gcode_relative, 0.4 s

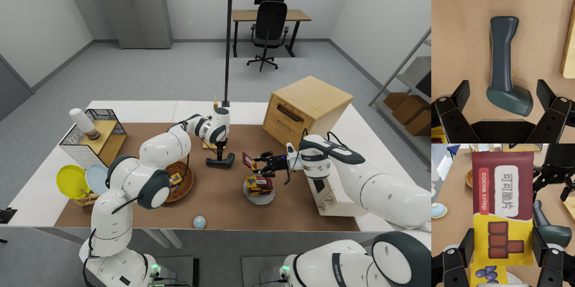R 417 -173 205, 12 91 -40, 99 -13 -1, 66. L 569 3 99, -1 2 -100, 100 -5 -1, 87. Camera -81 17 964, 65 1 -76, 1 -100 -1

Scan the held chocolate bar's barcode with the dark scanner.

T1 G91 G1 X0.0 Y0.0 Z0.3 A0.0 B0.0 C0.0 S26.4
T2 G91 G1 X-1.1 Y-0.1 Z-48.0 A0.0 B-0.1 C-0.4 S73.6
